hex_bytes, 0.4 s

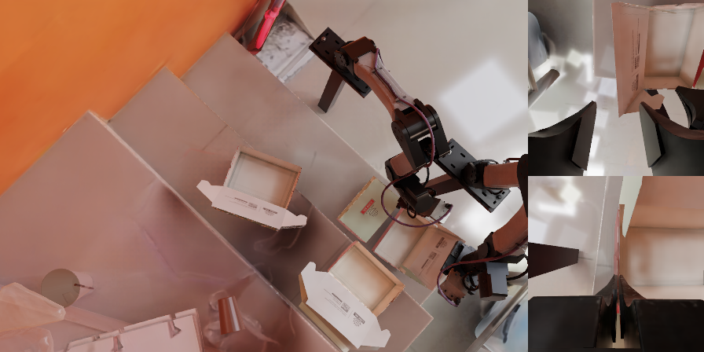R 475 1622 99, 54 70 -47, -59 -8 -80, 1. L 545 1469 -54, -17 95 -25, -78 2 62, 52. Camera 1543, 0 99 13, 100 0 0

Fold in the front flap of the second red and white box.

79D7F08687F181280AFF179780A8A1812802823684
